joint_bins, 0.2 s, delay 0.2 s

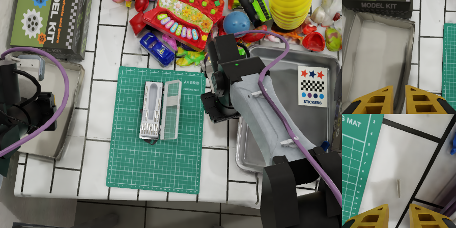R joints 19 115 80 -56 0 -4, 341 -114 36, -2 -1 -100, 39 -92 0, 17. L joints 5 69 57 -49 0 0, 291 259 174, 48 5 -88, 10 -100 -1, 7. Camera 143 -13 849, 21 2 -98, 10 -99 0

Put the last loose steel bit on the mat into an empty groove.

128 129 126 134 128 126 46 128 128 128 128 128 128 20
